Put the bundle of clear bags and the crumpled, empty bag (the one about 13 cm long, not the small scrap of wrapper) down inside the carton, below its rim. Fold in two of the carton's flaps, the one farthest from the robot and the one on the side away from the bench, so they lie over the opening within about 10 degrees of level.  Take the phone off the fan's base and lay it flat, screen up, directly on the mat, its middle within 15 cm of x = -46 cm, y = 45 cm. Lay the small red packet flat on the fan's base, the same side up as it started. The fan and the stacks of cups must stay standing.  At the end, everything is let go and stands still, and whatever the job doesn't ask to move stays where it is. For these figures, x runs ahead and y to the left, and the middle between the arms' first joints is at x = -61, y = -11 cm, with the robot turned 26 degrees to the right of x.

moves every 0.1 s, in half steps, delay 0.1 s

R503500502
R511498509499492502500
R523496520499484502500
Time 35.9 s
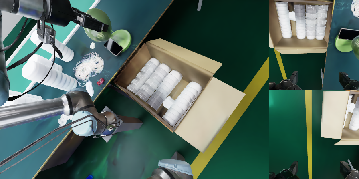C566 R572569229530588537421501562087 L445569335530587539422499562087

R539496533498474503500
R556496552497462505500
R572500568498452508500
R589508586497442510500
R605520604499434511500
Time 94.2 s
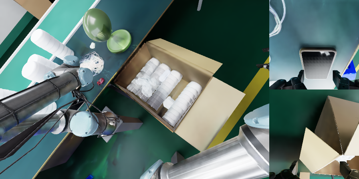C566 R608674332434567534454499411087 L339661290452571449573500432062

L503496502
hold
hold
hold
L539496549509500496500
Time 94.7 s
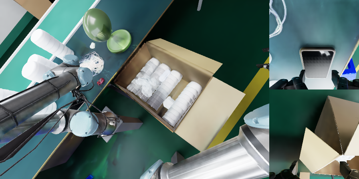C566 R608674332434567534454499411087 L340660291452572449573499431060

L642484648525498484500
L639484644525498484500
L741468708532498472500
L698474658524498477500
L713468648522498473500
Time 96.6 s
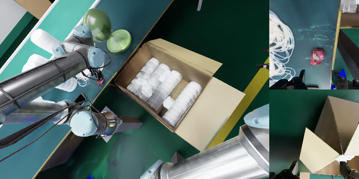C566 R608674332434567534454499411087 L380655324466587463573500432060

L507540504500518500500
L504544500500516500500
L499546497500512500500
L495546493500508500500
L491548491
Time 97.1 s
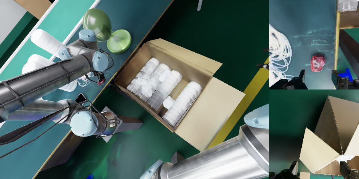C566 R608674332434567534454499411087 L381661325463587466568500426060

L490546490
L490544490
L490540490
L492530493
L494522494
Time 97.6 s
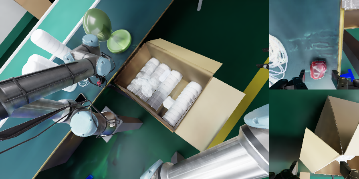C566 R608674332434567534454499411087 L380667324462587467566500425060

L496514495
L497508496
L497504498500500500460
L497502498500500500460
L498500499500500500460
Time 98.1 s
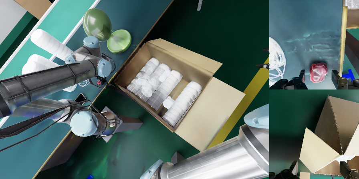C566 R608674332434567534454499411087 L379669323462587467566500425060

hold
L498500499500500500460
L500500500500500500464
L501500498500500500471
L501500498500500500471
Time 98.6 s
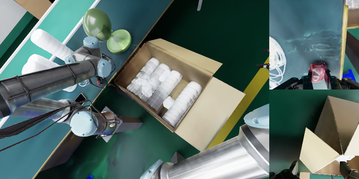C566 R608674332434567534454499411087 L379669323462587467566500425029

L501484498500500500471
L501470498
L518452505500506500490
L535438515500512500490
L564422524501522498490
L586412530501528498490
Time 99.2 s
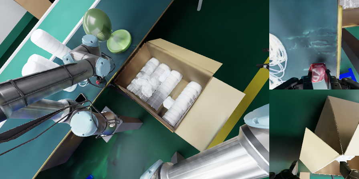C566 R608674332434567534454499411087 L380666323462586467565500424029

L606400532501534498490
L620394530501536498490
L621394526502536497490
L616398521502534497490
L601410515502530497490
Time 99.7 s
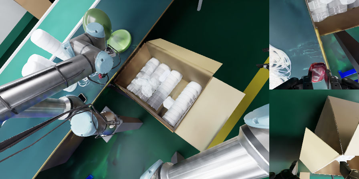C566 R608674332434567534454499411087 L395651328457587475551500414029

L588422510502524497490
L561444506501518498490
L539464504501510498490
L524478502501506498490
L512488502
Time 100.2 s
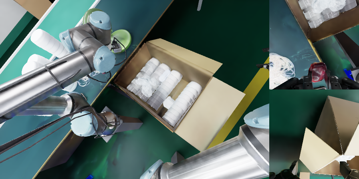C566 R608674332434567534454499411087 L407641329456587480541500409029

L508492502
L506496501
L503496502
hold
hold
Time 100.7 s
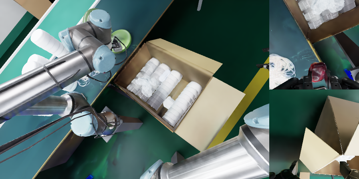C566 R608674332434567534454499411087 L408639330456588481540500408029

hold
L506500515500502500490
L521502553500508500490
L541506612500518500490
L560516680500530500490
L574534741500538500490
L561532703500532500490
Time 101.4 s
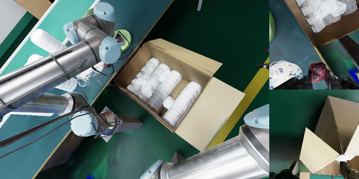C566 R608674332434567534454499411087 L413639341455588484534500406029

L557552731501536503490
L550570743500536504490
L535562696500530504490
L528574701500530504490
L517578683499528506490
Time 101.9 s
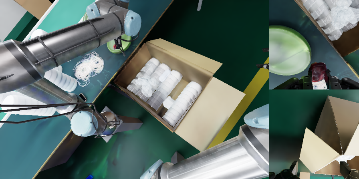C566 R608674332434567534454499411087 L422646375452588493515500401029

L511570653500522504490
L506552609500516504490
L500536566499510502490
L498520536
L497512517
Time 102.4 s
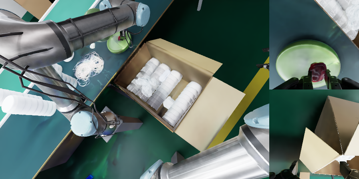C566 R608674332434567534454499411087 L424655395450587498505500400029

L498508508
L497506505
L496504503
L497502501
hold
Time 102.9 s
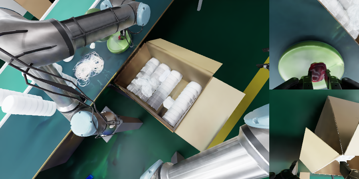C566 R608674332434567534454499411087 L424656397450587498504500400029

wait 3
L495510497
L489522499
L488524498
L485532498
L482536499
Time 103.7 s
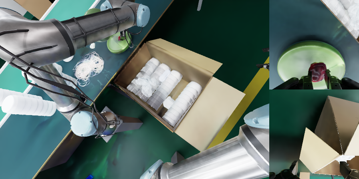C566 R608674332434567534454499411087 L423658397450587498504500400029

L485532498
L485530498
L488526498
L489522499
L491516500
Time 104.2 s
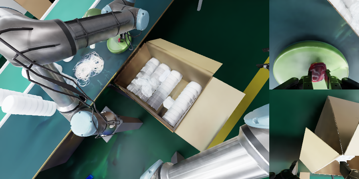C566 R608674332434567534454499411087 L421662397450587498504500400029

L494512499500500500527
L496508500500500500527
L497504498500500500527
L498502499499500502527
L505490498499500502526
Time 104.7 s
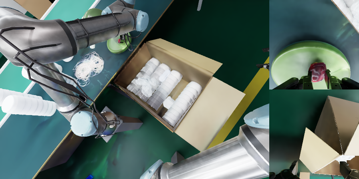C566 R608674332434567534454499411087 L420664397450587498504500400038

L512478500499500502510
L527454501
L540434502
L555408503
L569388504
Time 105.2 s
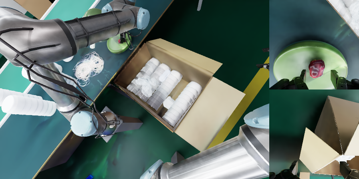C566 R608674332434567534454499411087 L422660397449586497504499400056

L576382503501500498532
L579380503501500498532
L572392501501500498532
L566402500501500498532
L547430501501500498523
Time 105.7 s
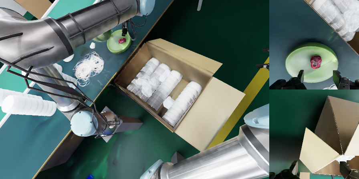C566 R608674332434567534454499411087 L432644398450586497504499400072

L532452500501500498508
L521472500
L512484500
L507490499
L504492500
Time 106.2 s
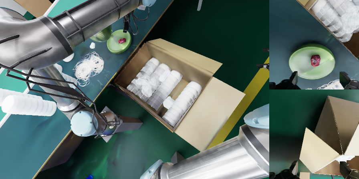C566 R608674332434567534454499411087 L437637398450586497504500400088

L504494500
L503496499
hold
hold
hold
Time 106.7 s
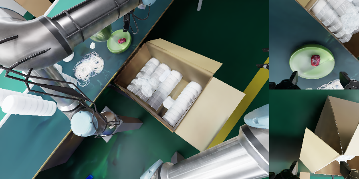C566 R608674332434567534454499411087 L437636398450587498504500400088

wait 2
R500500500500500500460
R500500500500500500460
R500500500500500500460
hold
R500500500500500500460
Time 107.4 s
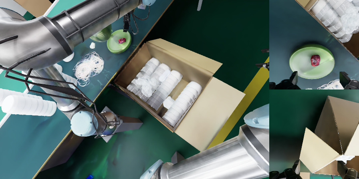C566 R608674332434567534454499411073 L437636398450587498504500400088

R500500500500500500460
R500500500500500500460
R500500500500500500460
R500500500500500500460
R500500500500500500466
